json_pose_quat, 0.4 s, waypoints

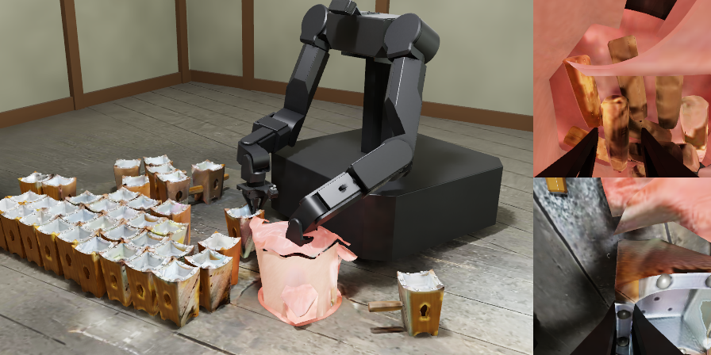R 395 -30 142, 3 1 -100, 100 0 3, 11. L 447 258 47, 12 3 -99, -96 -23 -13, 42. Camera 1383 1485 916, -53 -78 -34, -83 56 0
{"right": {"position": [0.395, -0.030, 0.142], "rotation": [0.010, 0.707, 0.707, 0.014], "gripper": 0.011}, "left": {"position": [0.447, 0.258, 0.047], "rotation": [0.052, -0.784, 0.618, -0.038], "gripper": 0.042}}

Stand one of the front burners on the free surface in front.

{"right": {"position": [0.384, -0.035, 0.127], "rotation": [0.011, 0.705, 0.709, 0.006], "gripper": 0.000}, "left": {"position": [0.452, 0.260, 0.042], "rotation": [0.056, -0.785, 0.616, -0.038]}}
